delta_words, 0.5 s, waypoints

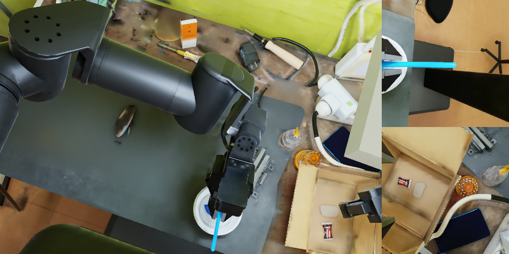R 336 694 38, -1 100 0, 96 0 28, 69. L 59 719 24, -17 77 -62, -96 1 28, 12. Camera 873, 0 96 27, 100 0 0

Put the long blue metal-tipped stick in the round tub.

R right 0 open 1 L left 1 down 39 near 2 tipaway 0 close 12
